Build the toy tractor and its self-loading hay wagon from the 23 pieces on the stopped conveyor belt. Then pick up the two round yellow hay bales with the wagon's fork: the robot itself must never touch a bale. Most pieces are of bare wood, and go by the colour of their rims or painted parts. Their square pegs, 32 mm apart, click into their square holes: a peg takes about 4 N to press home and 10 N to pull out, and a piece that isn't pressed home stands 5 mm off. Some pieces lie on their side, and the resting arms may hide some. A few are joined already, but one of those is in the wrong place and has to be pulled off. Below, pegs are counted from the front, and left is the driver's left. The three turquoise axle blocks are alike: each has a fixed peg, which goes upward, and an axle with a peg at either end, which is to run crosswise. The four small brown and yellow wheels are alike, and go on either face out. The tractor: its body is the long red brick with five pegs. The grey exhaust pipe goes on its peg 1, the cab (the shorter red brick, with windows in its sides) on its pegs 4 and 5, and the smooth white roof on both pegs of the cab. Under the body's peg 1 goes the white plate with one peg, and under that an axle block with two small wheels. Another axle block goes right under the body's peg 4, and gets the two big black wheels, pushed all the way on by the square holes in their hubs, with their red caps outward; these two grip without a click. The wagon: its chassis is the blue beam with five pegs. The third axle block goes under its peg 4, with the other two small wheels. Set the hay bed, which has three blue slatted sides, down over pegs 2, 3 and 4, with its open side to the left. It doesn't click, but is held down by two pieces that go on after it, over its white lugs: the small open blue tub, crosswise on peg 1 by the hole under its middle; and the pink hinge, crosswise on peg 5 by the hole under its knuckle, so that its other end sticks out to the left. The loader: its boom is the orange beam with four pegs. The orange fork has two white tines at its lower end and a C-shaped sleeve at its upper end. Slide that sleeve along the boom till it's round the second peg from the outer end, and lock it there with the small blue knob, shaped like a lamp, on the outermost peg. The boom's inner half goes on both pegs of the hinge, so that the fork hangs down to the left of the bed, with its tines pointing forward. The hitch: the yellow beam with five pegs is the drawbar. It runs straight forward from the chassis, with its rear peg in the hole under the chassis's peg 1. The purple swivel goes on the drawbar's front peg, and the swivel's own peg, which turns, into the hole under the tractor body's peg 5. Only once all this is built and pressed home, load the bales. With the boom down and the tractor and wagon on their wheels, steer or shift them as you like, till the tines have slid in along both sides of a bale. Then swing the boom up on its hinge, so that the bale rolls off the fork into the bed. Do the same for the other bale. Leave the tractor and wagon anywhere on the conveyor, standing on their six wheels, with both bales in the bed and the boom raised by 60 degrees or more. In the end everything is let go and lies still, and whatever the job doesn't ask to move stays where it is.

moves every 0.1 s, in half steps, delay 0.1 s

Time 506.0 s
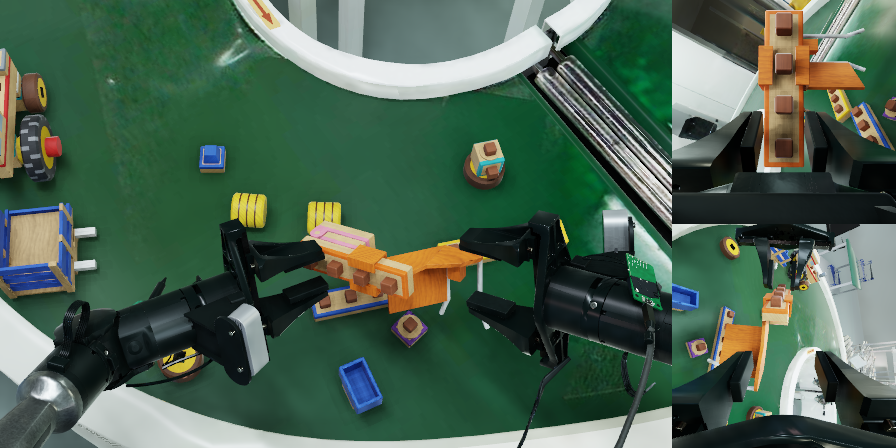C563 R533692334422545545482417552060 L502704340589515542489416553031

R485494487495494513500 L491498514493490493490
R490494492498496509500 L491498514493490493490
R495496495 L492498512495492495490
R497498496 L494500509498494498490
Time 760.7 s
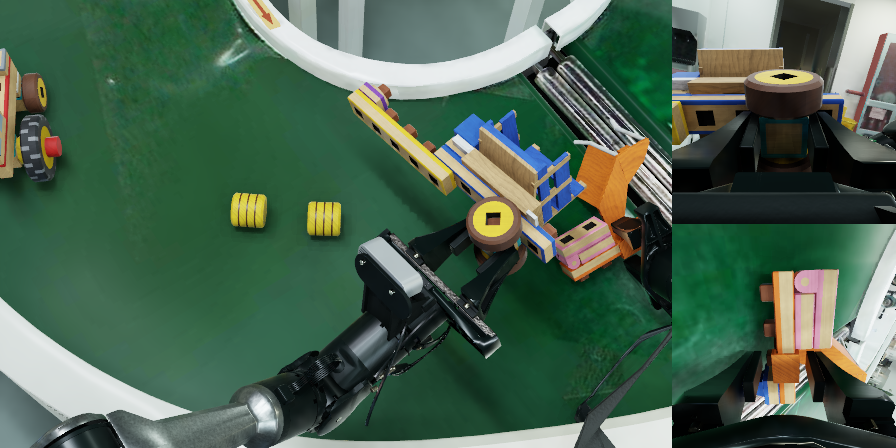C563 R591743365475569568459429557042 L545692345576481563441521578031

R500508500499498496460
R500508500499498496460
R500506500500500498471
R500506500500500498471
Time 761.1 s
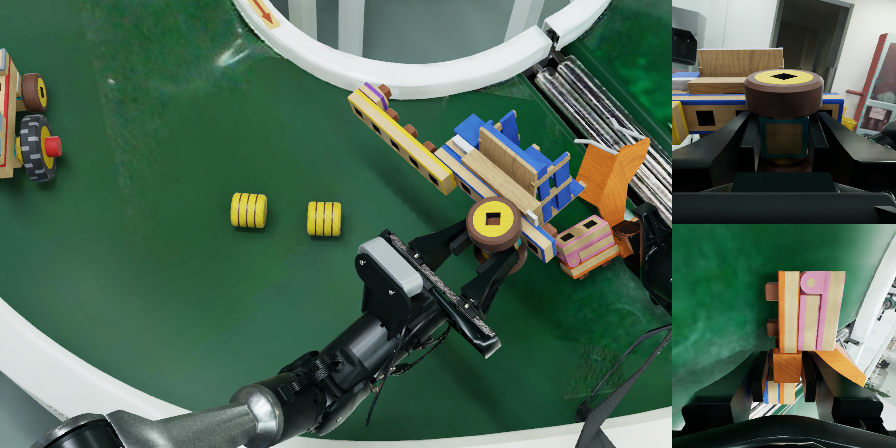C563 R591743365476569568457430557031 L545692345576481563441521578031

R500506500500500498471
R500504498
R500504498
R500504498
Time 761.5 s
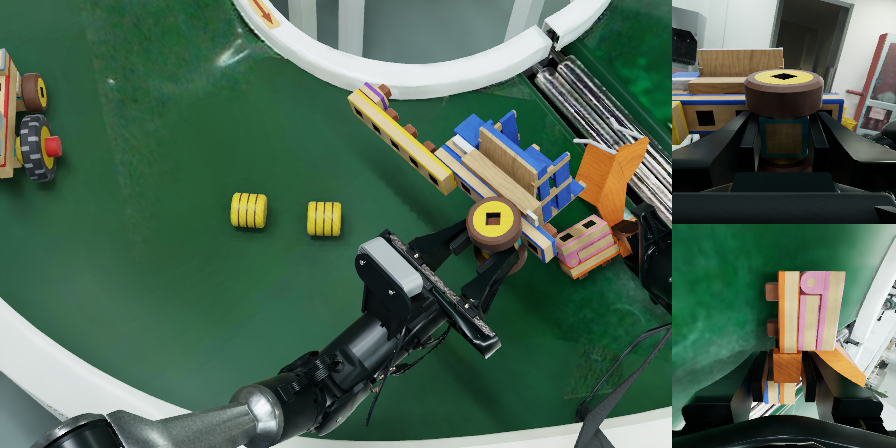C563 R590743365476569568456430556031 L545692345576481563441521578031

R500504498
R500504498
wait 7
R504478499 L498502502498500500490
R506456501500502500490 L496506503496500499490
R509428494503500495490 L493510506
R512404491510496490490 L491512508494500499490
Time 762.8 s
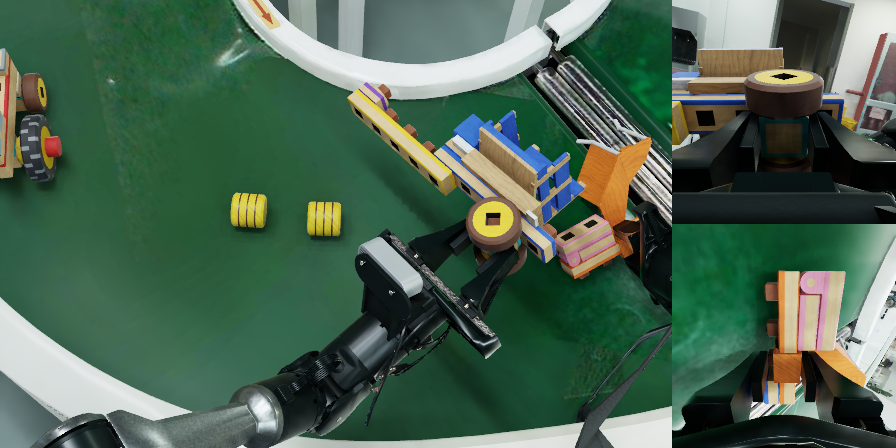C563 R591743364477571567457431558031 L545692345576481563441521578031

R514366489521486481490 L491512508494498499490
R514340489531478473490 L490512510494498499490
R513326495537470464490 L490514510494498499490
R506324499542466459490 L488514511493496497490
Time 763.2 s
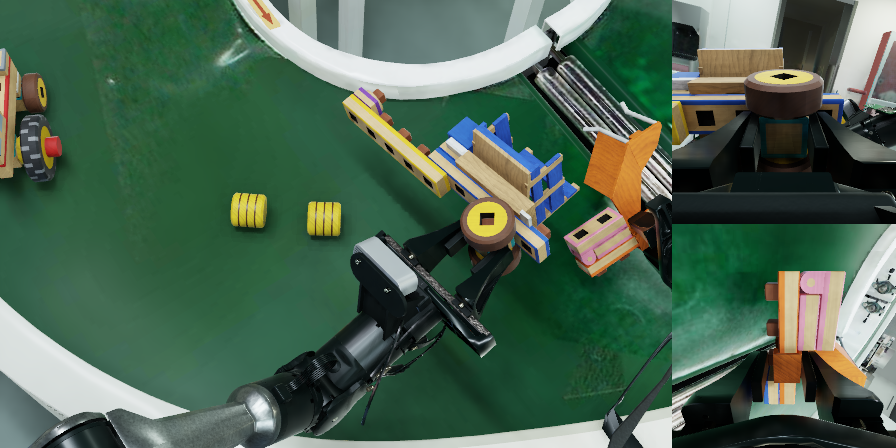C563 R592727362477568570446432549031 L544694346575483564440522577031

R498330502544464456490 L488514511493496497490
R493336504544464454490 L488512511493496497490
R486346503544464454490 L488510511493498497490
R482352502546464454490 L488510511493498495490
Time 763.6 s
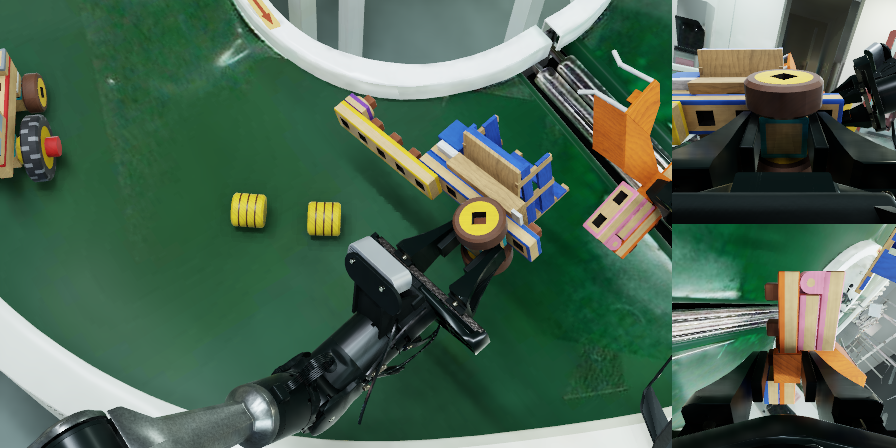C563 R590705362474558577424439520031 L542696347574485566439525575031

R475360499546466454490 L491508506493500495490
R469364498546466454490 L494506501493502495490
R462370496546468456490 L498500498495504495490
R451376492546466456490 L501496496497506495490
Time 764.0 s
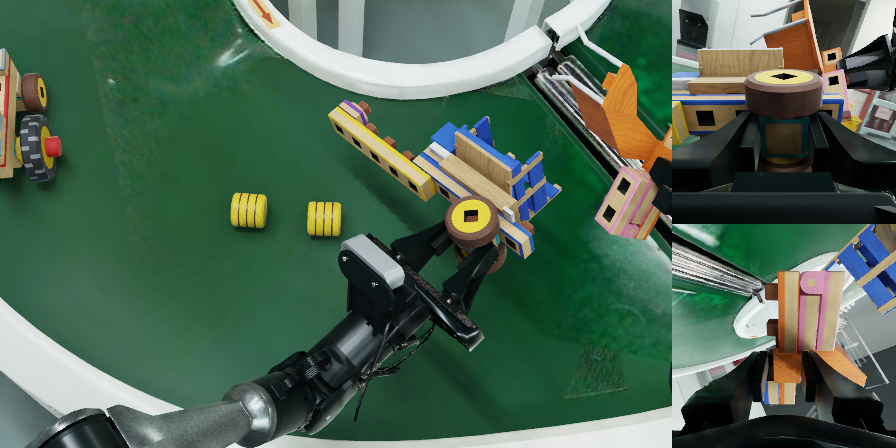C563 R586688361470549582409460491031 L541698348573486567439528574031

R444386485546466458490 L504492491499506496490
R439396482547468460490 L506490489499508496490
R436410478545470460490 L506490489499508496490
R434424477541470463490 L506488489499508496490
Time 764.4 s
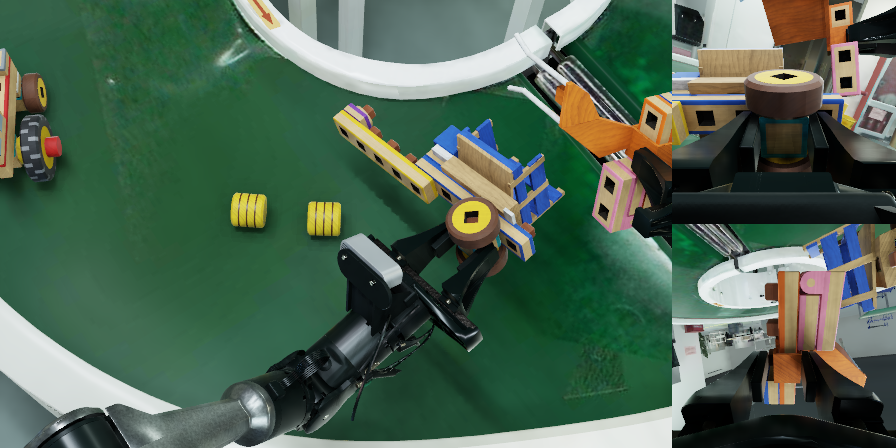C563 R577676359462541583407489464031 L541698347575486565441530575031

R437448474536474468490 L506486489499506496490
R441464473533478471490 L504484489501506496490
R450478474526482478490 L504482489501506496490
R459482480523488483490 L506482489501506496490
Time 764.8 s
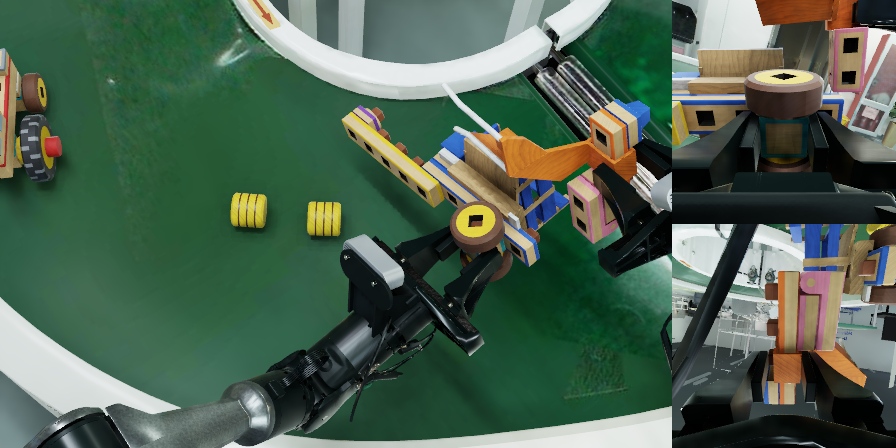C563 R565672353454536581417515446031 L542698346577486563443531576031

R480478492517496492490 L502482491501506496490
R495474503512502500490 L501482494
R504470507509506506490 L499484494
R506470509508506509490 L497484496
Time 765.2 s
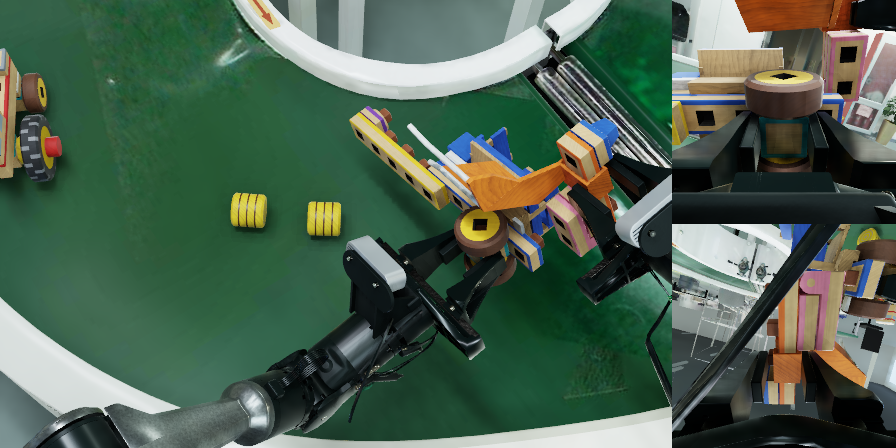C563 R561673350452536580423526442031 L543697345578486561445532578031

R506472509508506509490 L498484498
R506470509508506509490 L498484498
R506476509506504507490 L498488498
R503482505505504503490 L500492498
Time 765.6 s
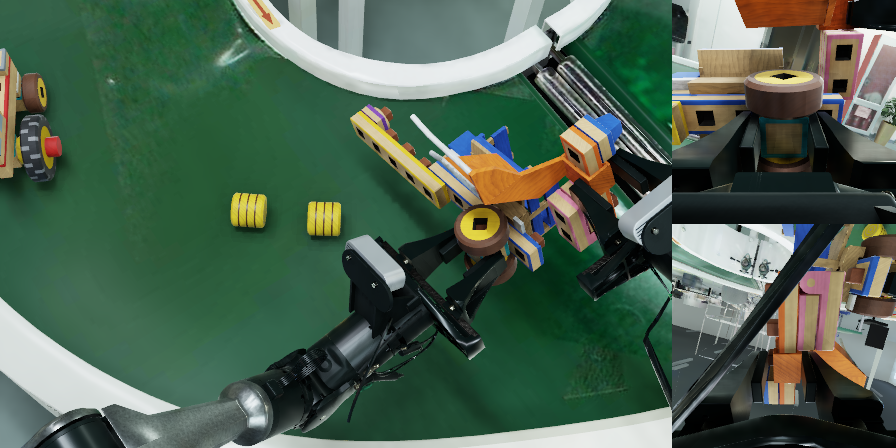C563 R561672351452533581421525444031 L543696345578485560446532578031

R503486504 L500496500
R502492502
R500494500
hold
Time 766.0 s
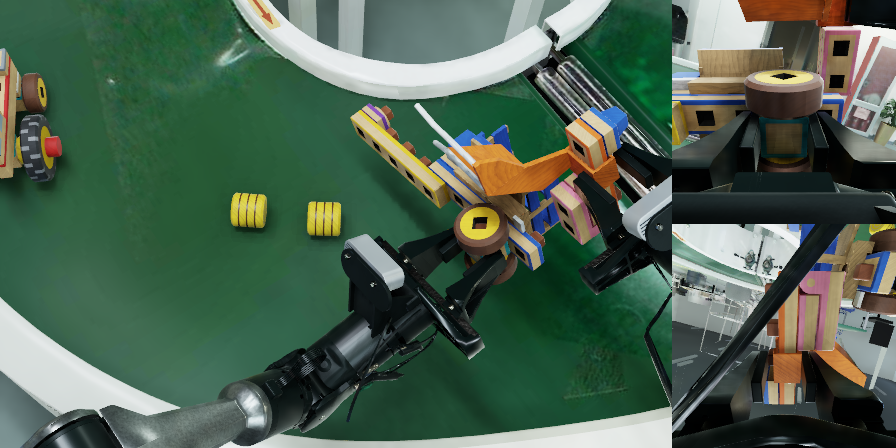C563 R562670352453532583420525445031 L543696345578485560446532578031

hold
hold
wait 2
R497512505497496505490
R492524510493496507490
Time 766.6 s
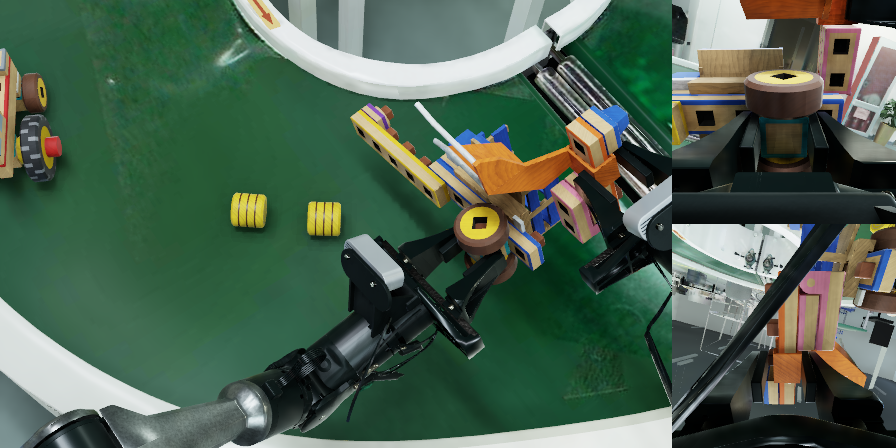C563 R562670352453531583420525445031 L543696345578484560446532578031

R489534515490494510490
R487546515488492511490
R484546511489490508490
R483540506491490506490
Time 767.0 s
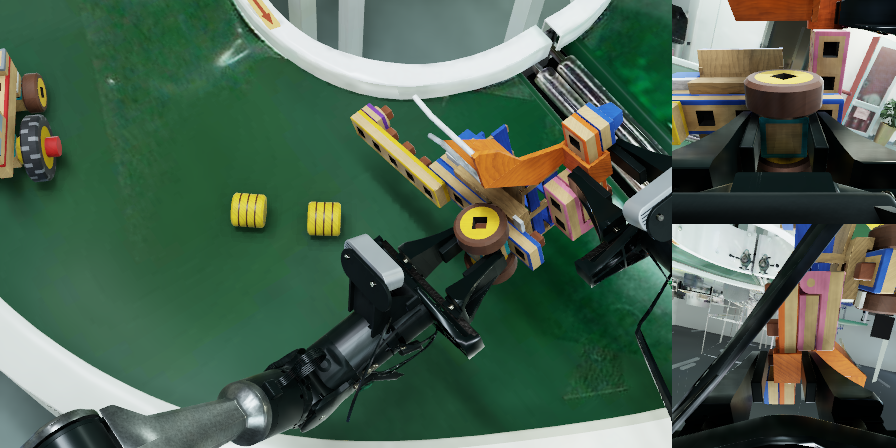C563 R561672354451531582419519444031 L543696345578484560446532578031

R485532499493492504490
R489528496492492502490
R489524494494492501490
R489522494494494501490
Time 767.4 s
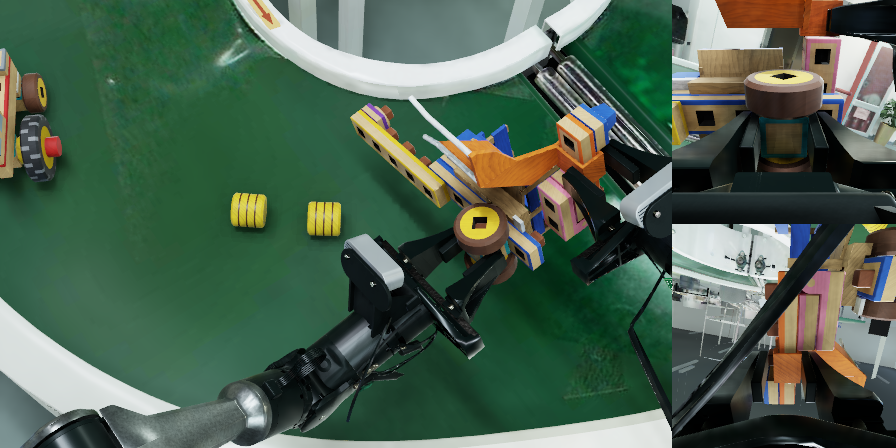C563 R560674355449531581420517443031 L543696345578484560446532578031

R491522496494494501490
R491522496494494501490
R491518496496494501490
R495512497
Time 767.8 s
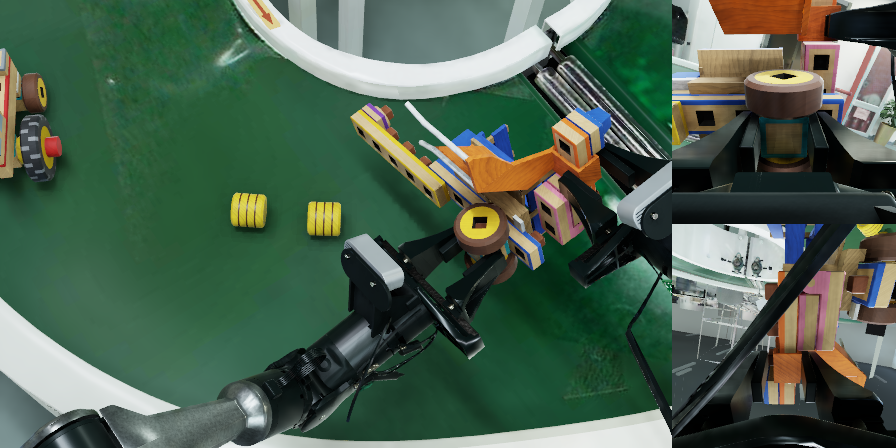C563 R559676354448532579420516442031 L543695345578484560446532578031

R498504498
hold
hold
hold
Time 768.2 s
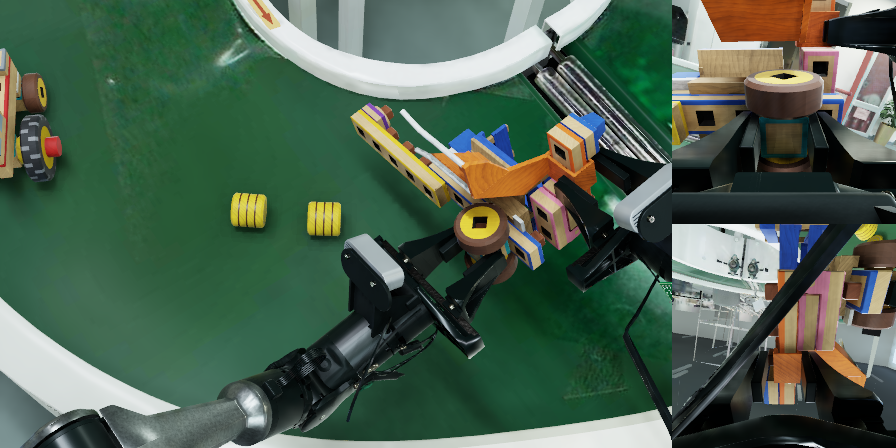C563 R558677354447532578421515440031 L543695345578484560446532578031

hold
R500502500
R498504498
R495504497
R495504497
R493500497
R491496498
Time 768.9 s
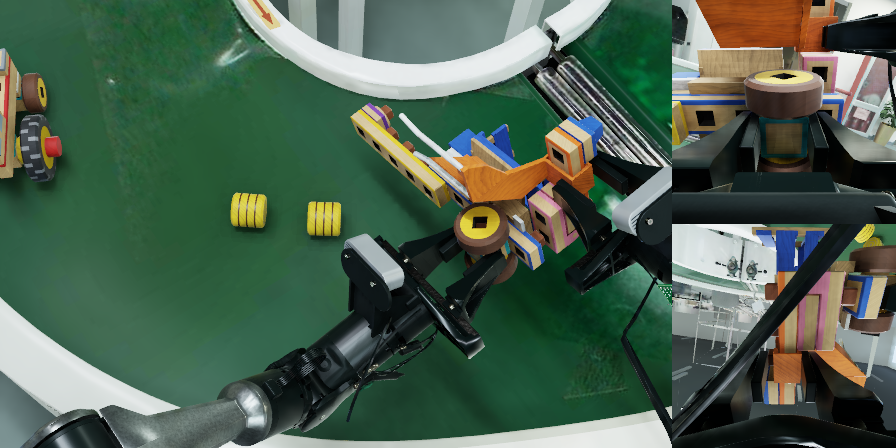C563 R558678354446533578421514440031 L543695345578484560446532578031

R493494497
R495494497504500501490
R495492495
R495490495
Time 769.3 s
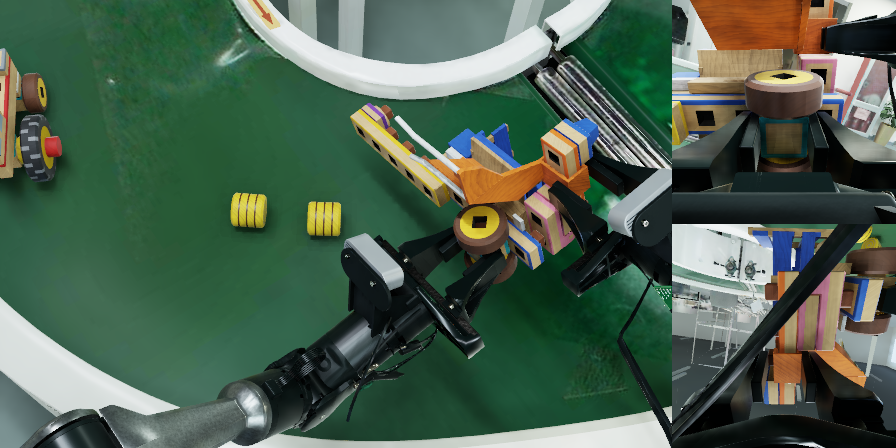C563 R557679354446532578422514439031 L543695345578484560446532578031

R493492493500500498490
R493492493495500497490
R491494494
R488494492
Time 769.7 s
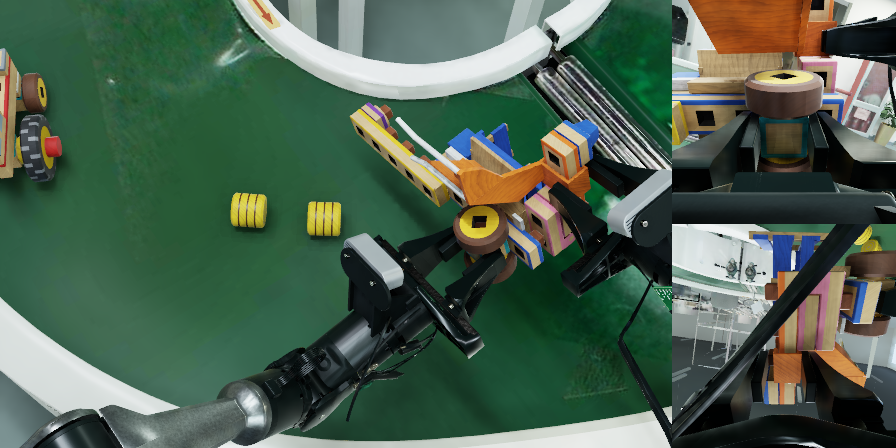C563 R558679353447534577421514440031 L543695345578484560446532578031

R486492493
R487492495504498501490
R486490493
R486490491
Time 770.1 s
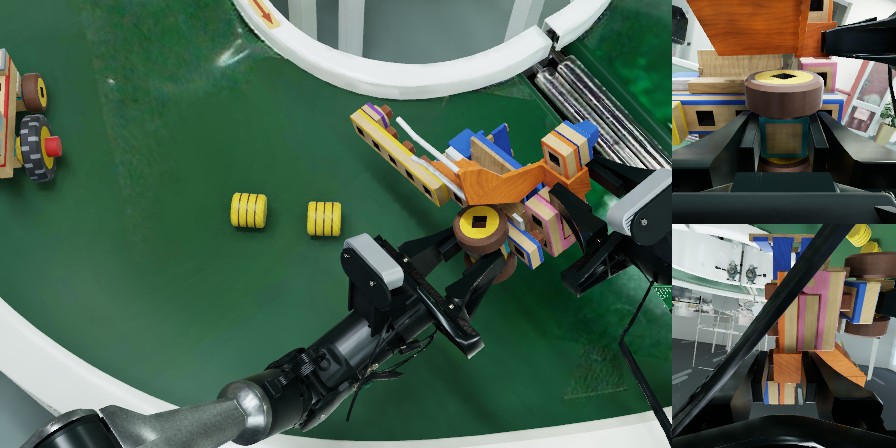C563 R558680353447534578421514440031 L543695345578484560446532578031

R486490491
R488490490
R488490490
R488490492
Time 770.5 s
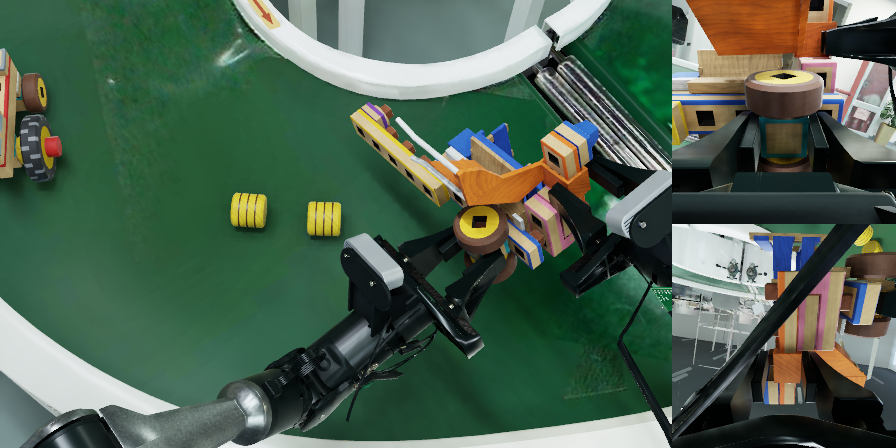C563 R558679353447534578421515440031 L543695345578484560446532578031

R488492492
R489496494
R491498496
R493500497
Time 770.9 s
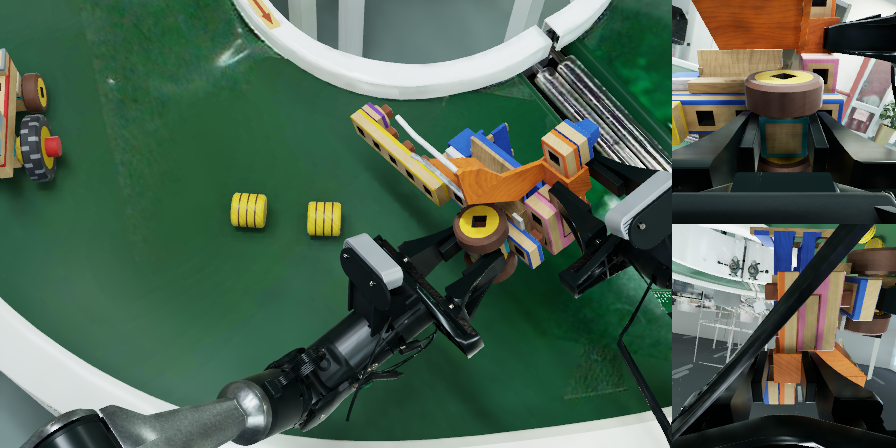C563 R557678353448533579421516441031 L543695345578484560446532578031

R493500497
R493500497
R493500497
R493500497
R493500497
R495500497
R495500497
R495500497
R498498500
R503498505
R503496505
R503494504
R501496506
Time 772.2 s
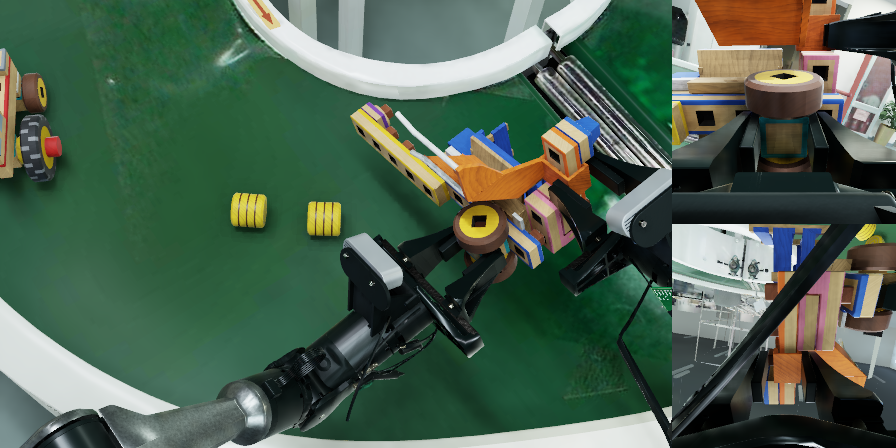C563 R557677353447532578421514441031 L543695345578484560446532578031

R504500509497500496490
R510500508
R511500504502502500490
R509500504
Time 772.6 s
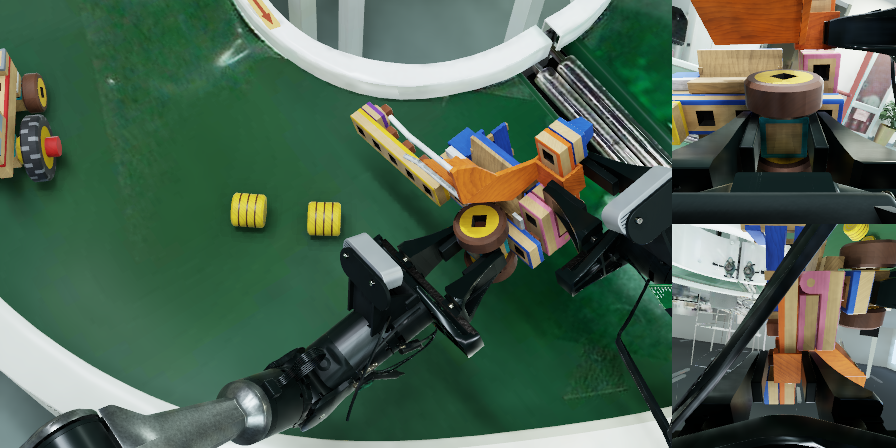C563 R556677353446534577422514439031 L543695345578484560446532578031

R509502504
R509502504
R511502504
R511502504
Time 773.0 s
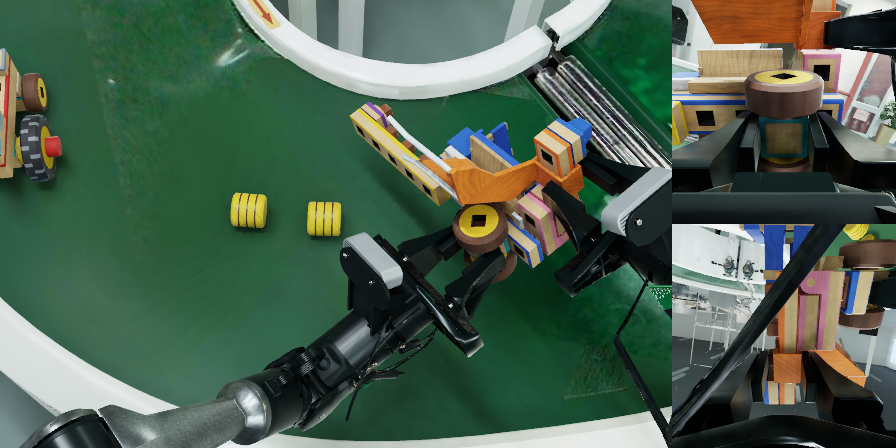C563 R556677353446533577422514439031 L542695345578484561446532578031

R511502504
R511502504
R511502504
R509500504
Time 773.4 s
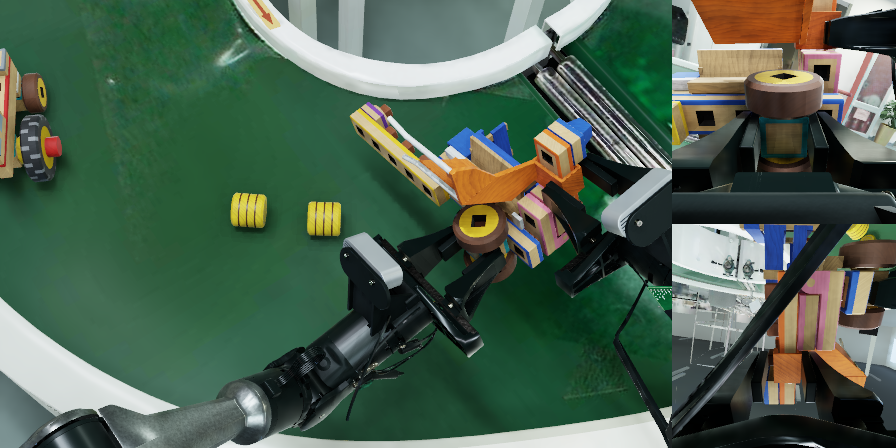C563 R556677353446533577422514439031 L542695345578484561446532578031

R507500503
R507500503
R507500503
R505500503
R505500503
R504500501
R489502494496496501490 L500498500
R474504491495492503490 L498498502
R476504491495492503490
R469504486495490505490 L500498502
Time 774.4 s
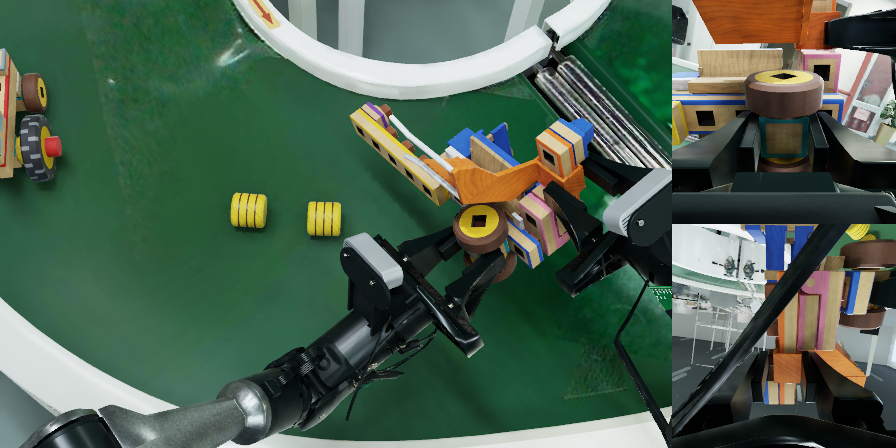C563 R556678353446533577422513439031 L543695345578484560446532578031

R462506483493488507490 L500498502500498500490
R458506482491486508490 L500496502
R457506480491486508490 L500496502
R455506481491484508490 L499496504
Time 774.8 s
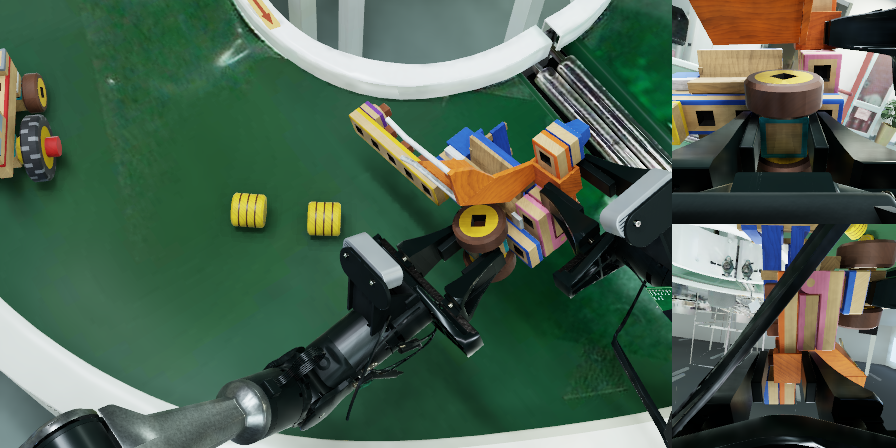C563 R555678353445533577422513439031 L542695345578484561446532578031

R451506480489480506490 L499496504
R451506480489480504490 L501496504
R453506479489484506490 L500496502
R456506476491488508490
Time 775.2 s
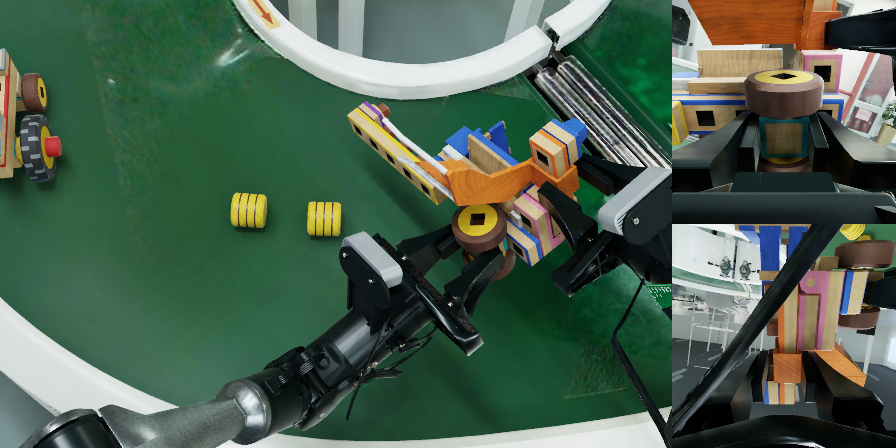C563 R555678353444534576423513438031 L542695346578484561445532577031

R456506476491486508490
R454506477491484508490
R454506477491484508490 L502496500
R454506477491484508490 L502496500
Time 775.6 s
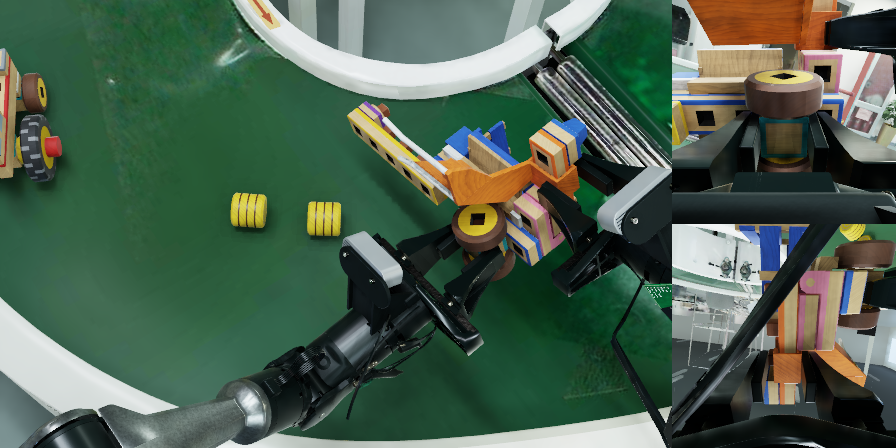C563 R555678353445534576422513438031 L542695346578485561445532577031

R454506477491484508490 L500496500
R454506477491484508490 L500496502
R454506477491484508490 L502496500
R454506477491484508490 L502496500
R454506477491484508490 L502496500
R454506477491484508490 L500496502
R468504482495488505490 L502496500
R479502488496492503490 L502496498
R488502490498496502490 L502498498
R488500490 L502498498
R493500493498498500490
R499500496
R504498499500500500490 L501498496
R508498500500502500490 L501498496
R511498502502504498490 L501498496
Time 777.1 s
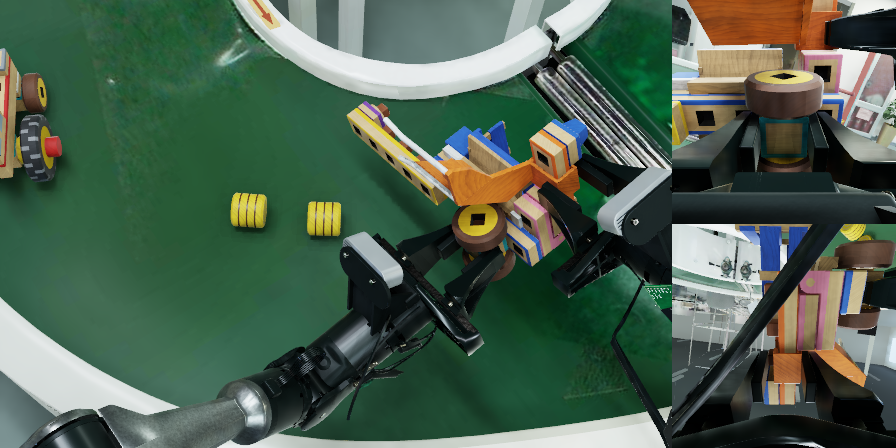C563 R555678353445534576422513438031 L542695346577485561445532577031

R515498505502506498490 L501500496
R513498503
R511498504
R511498504
R511498504
R509498504
R511498504
R509498504
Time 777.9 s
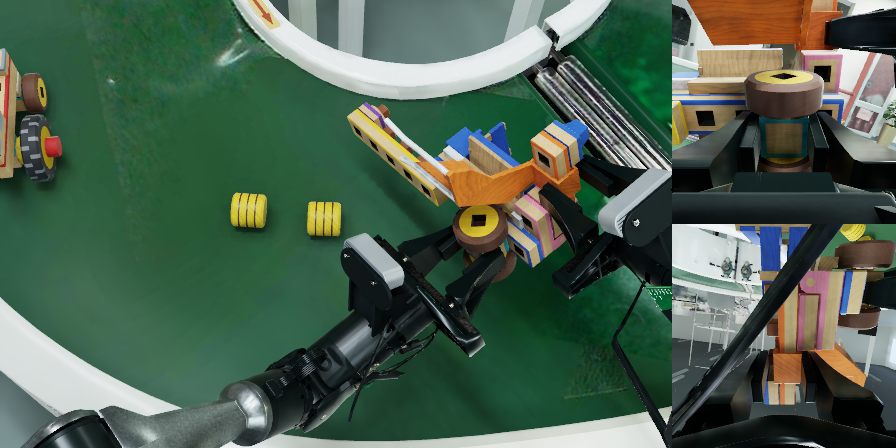C563 R555678352445534577422513439031 L542695345577485561445532577031

R509498504
R509498504
R507498505
R507498505
R507498505
R507498503
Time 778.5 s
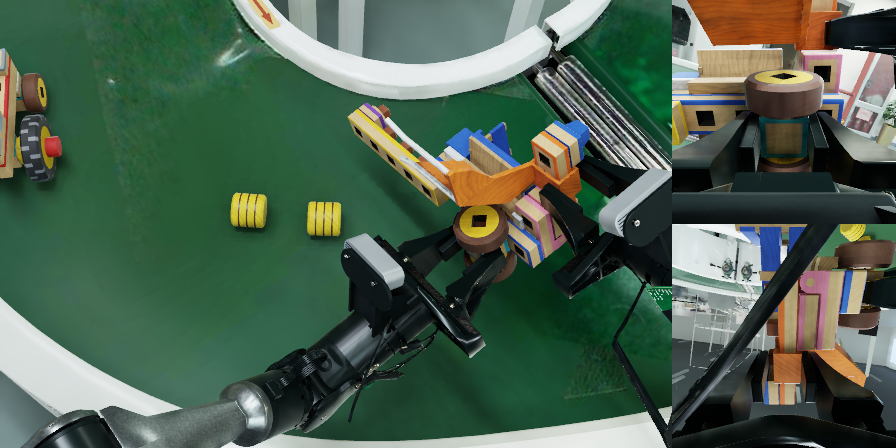C563 R555678352445534577422513439031 L543695345577484561445532577031

R507498503
R505498503
R505498503
R505498503
R505498503
R505498503
R505498503
R505498503
R505498503
R504498501
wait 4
R502500502502500498522
R502500502502500500522
R502500502500500500517
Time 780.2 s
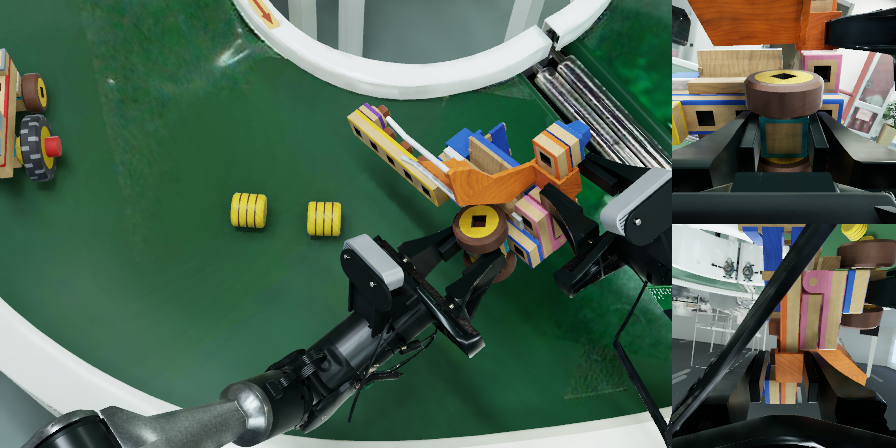C563 R556677353447534578421514440042 L542696345577484561445532577031

R487504495496496503500 L500496502
R480504492496494503500 L500496502
R482506491496494503500 L500496502
R482506493496494503500 L500496502
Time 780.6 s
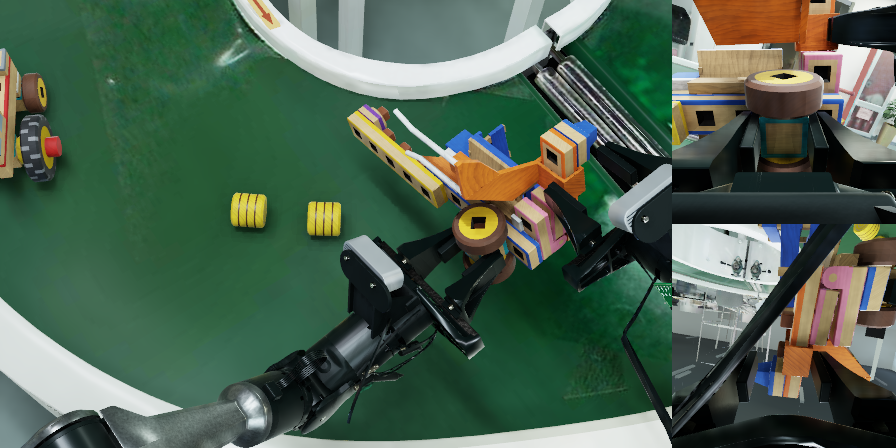C563 R558677354449533579420516442051 L542696345577485561445532577031

R484506493496494503500 L500496502
R486506493496494503500 L500496502
R489504496 L500496502
R493504497
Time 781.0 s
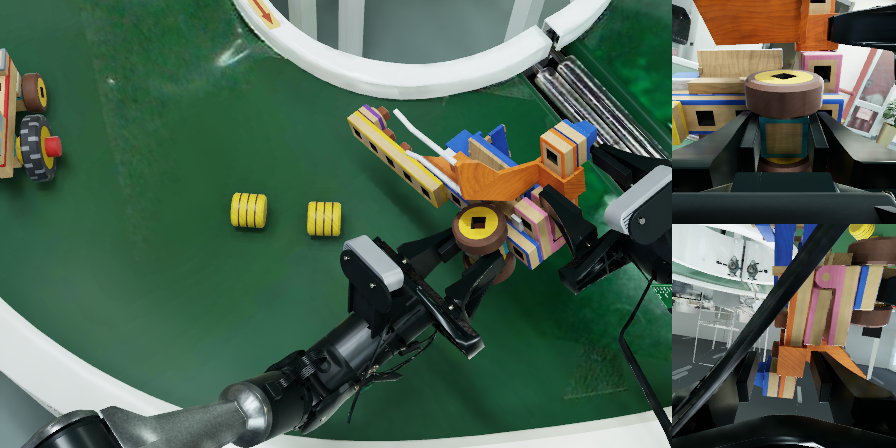C563 R557677353447533578421515440051 L542696345577485561445532577031

R510496481
R525490464
R533486452497502505500 L498490500497502495490
R535486450493504507500 L496486501494500491490
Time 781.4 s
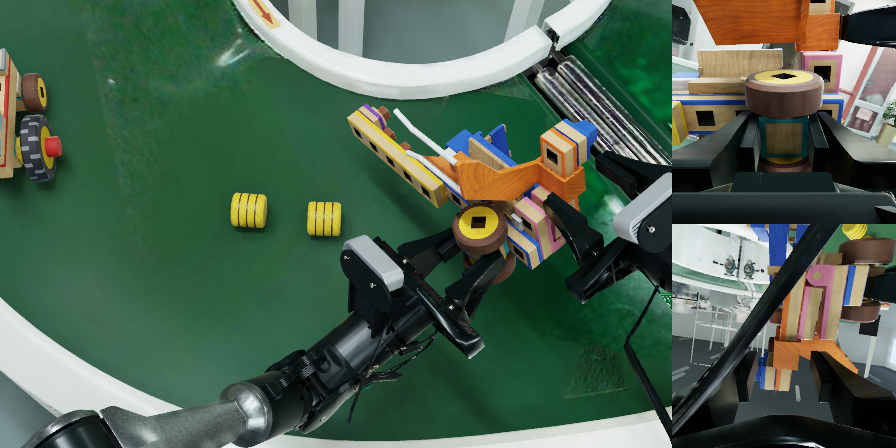C563 R558675350446533577422514439051 L542696345577485561445532577031

R520500467484506520500 L488468502486500480490
R509512484474510532500 L478448502477498470490
R499522496464512542500 L466428505471498457490
R496526499459514549500 L460418506467496450490
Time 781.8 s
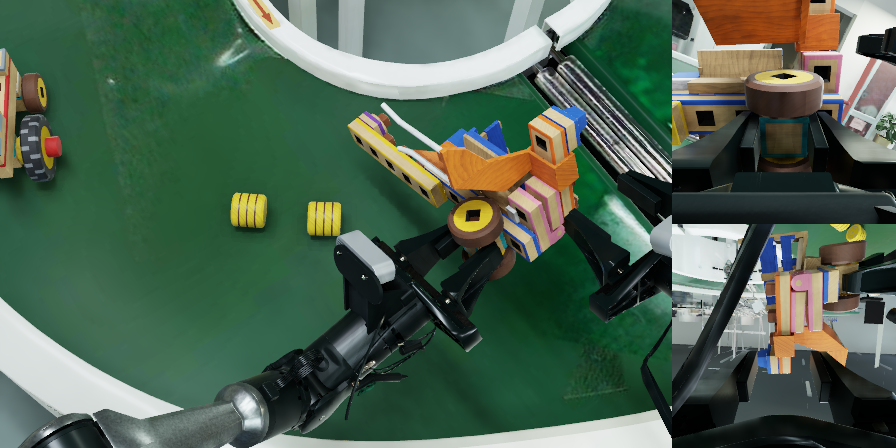C563 R560673344445532577419500442051 L541692346575482563448543574031

R494526501456514552500 L458416503464498444490
R493528504456514552500 L457418499462500443490
R489528504454514554500 L456424497462504443490
R485528505454514554500 L456430495464506442490
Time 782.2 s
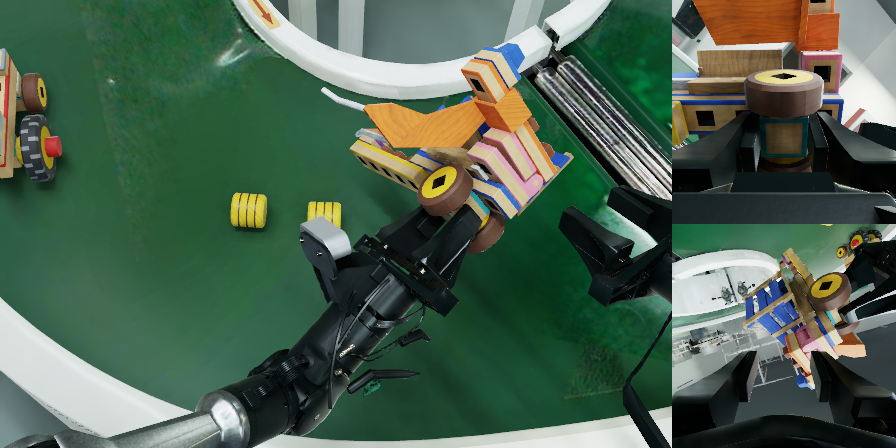C563 R559674343442533575419465453051 L533678347566473571464571560031

R483528506452514557500 L458436492464508442490
R481528506452514555500 L459440490464508442490
R481530506450512555500 L461446490466510444490
R479530506450512555500 L463450487466512444490
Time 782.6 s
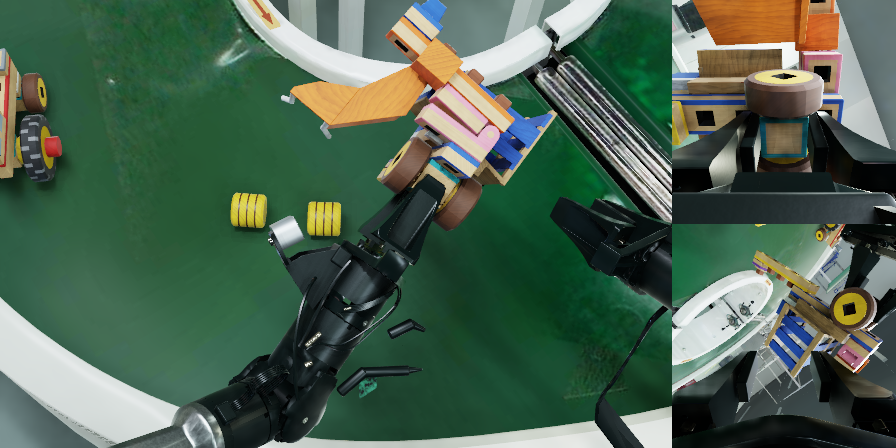C563 R556676344439533572431433473051 L524666347555466577493589544031

R477528507452512555500 L467458488469514447490
R476526505452512553500 L471464488471516451490
R476526505452510553500 L479474488475516458490
R476528505449510551500 L487480486478516464490
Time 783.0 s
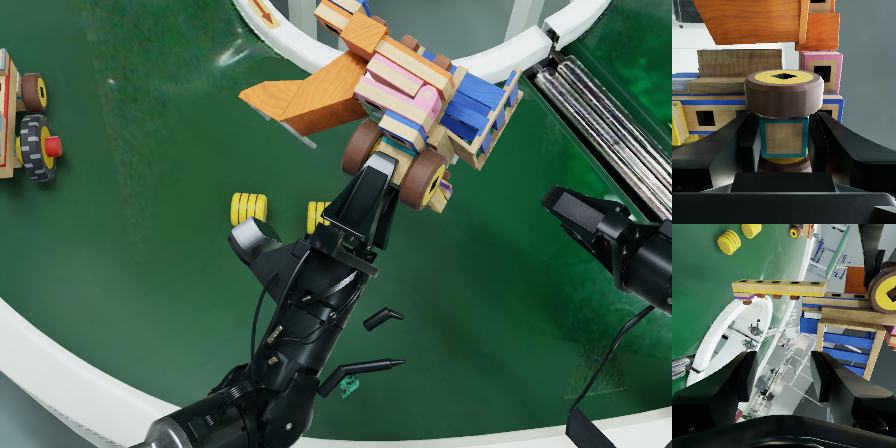C563 R552678344436533569454411499051 L515656346544462581525592529031

R476528505449510551500 L498490488483516475490
R474526503449508551500 L506498489486514482490
R472524502449508551500 L518506490491512494490
R472524502449508549500 L527514492495512503490
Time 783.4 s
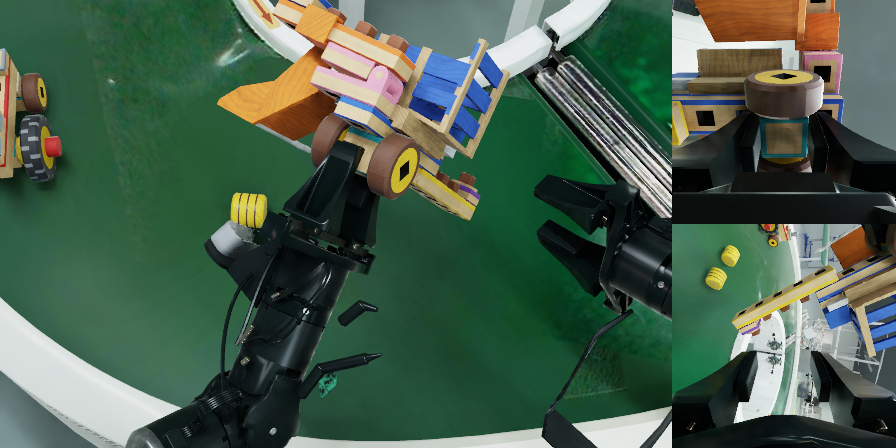C563 R549680345432532566482405527051 L509651346538461584544587520031

R472524502449508549500 L531516494497512507490
R471524500449508549500 L535518493500512508490
R471524498449506547500 L535518493500512510490
R473524497447506548500 L533518493500510510490
